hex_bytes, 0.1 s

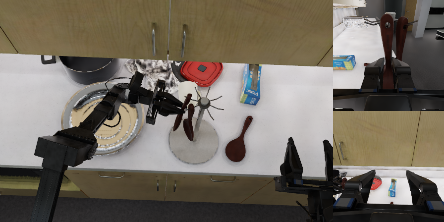R 312 555 217, 8 -8 99, 100 -2 -8, 65. L 69 797 428, 97 1 -25, -25 -1 -97, 14. Camera 1021, 2 88 47, 100 -2 0

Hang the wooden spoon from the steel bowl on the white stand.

8008008008008008000008058017F8800800800FFF
